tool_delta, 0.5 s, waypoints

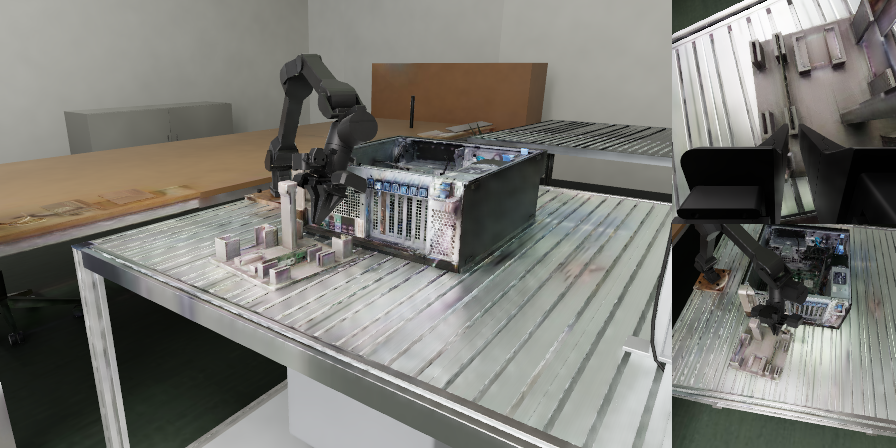R -37 287 936, -29 87 -41, -56 19 80, 9. Camera 373, 0 30 95, 100 0 0

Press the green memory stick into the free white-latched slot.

R494500513498499500501
